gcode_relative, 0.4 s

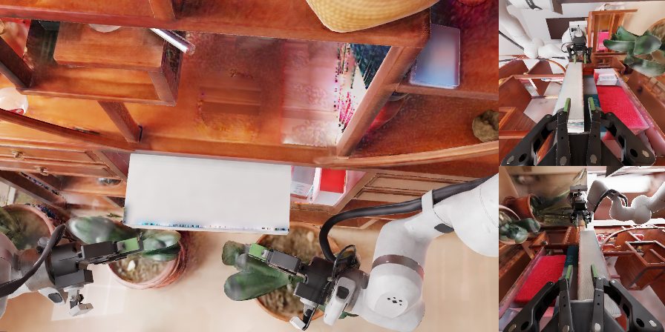R 264 -19 274, 29 96 -1, -1 1 100, 44. L 253 228 272, 31 -95 2, 1 -2 -100, 44. Camera 164 -16 1291, 27 2 -96, 9 -100 0

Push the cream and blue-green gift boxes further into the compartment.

T1 G91 G1 X0.5 Y-0.3 Z0.0 A0.0 B0.0 C0.0 S44.3
T2 G91 G1 X0.0 Y0.5 Z0.2 A-0.1 B-0.1 C0.2 S44.8
